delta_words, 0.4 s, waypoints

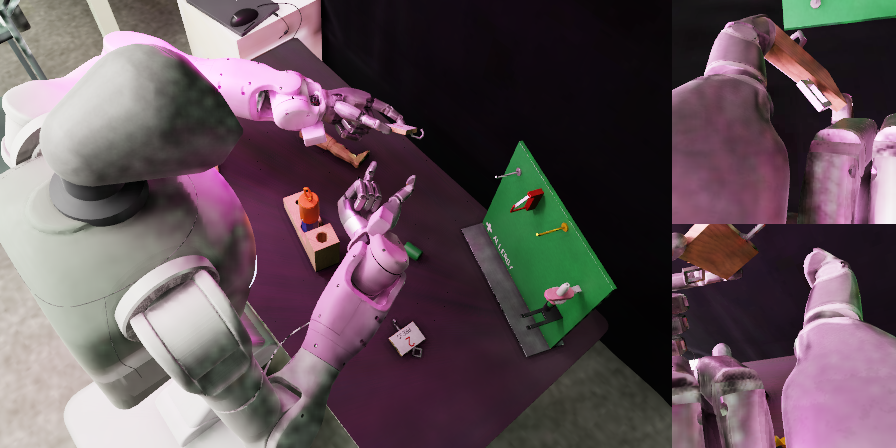R 114 903 661, 46 -39 80, 75 -31 -59, 83, tips -61 -49 201, -59 -149 199, -26 -78 97, -6 -81 91, 13 -87 80. L 116 878 745, 74 12 -67, 46 64 62, 62, tips -57 64 195, -60 141 196, -28 80 95, -8 83 91, 11 89 81. Camera 1156, 0 86 51, 100 0 0

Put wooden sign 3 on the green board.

R right 0 open 2t500500500i500500500 L right 12 up 26 away 1 tipaway 16 cw 4 tipright 8 close 43
